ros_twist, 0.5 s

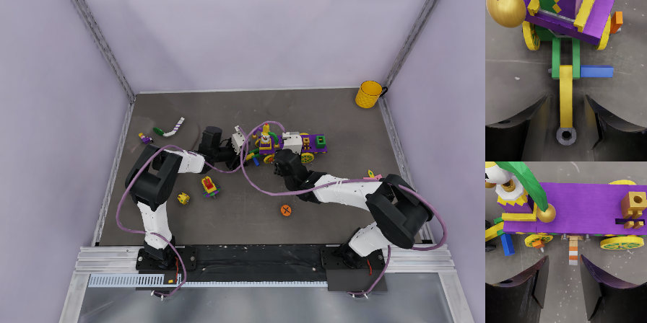R 328 -103 91, 88 6 -46, 6 -100 -1, 38. L 375 43 24, 34 -80 -49, -92 -39 1, 41. Camera -162 12 954, 49 4 -87, 0 -100 -4

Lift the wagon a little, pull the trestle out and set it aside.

right_twist: {linear: {x: 0.001, y: -0.001, z: -0.002}, angular: {x: 0.00, y: 0.00, z: 0.00}}
right_gripper: {position: 0.038}
left_twist: {linear: {x: 0.000, y: 0.000, z: 0.000}, angular: {x: 0.00, y: 0.00, z: 0.00}}
left_gripper: {position: 0.042}
